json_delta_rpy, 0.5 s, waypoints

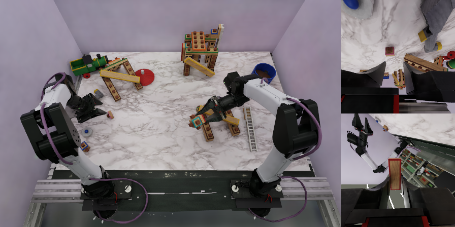R 236 -72 191, -27 88 -40, -71 -46 -53, 31. L 345 367 72, 18 -20 -96, 88 47 6, 52. Camera -107 49 848, 48 -1 -88, -1 -100 0

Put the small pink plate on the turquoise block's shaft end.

{"right": {"position": {"x": -0.3, "y": 0.0, "z": -0.2}, "grip": 0.00}, "left": {"position": {"x": -11.9, "y": -2.7, "z": -8.2}, "rotation": {"roll": -1.4, "pitch": 2.7, "yaw": 1.2}, "grip": 0.58}}
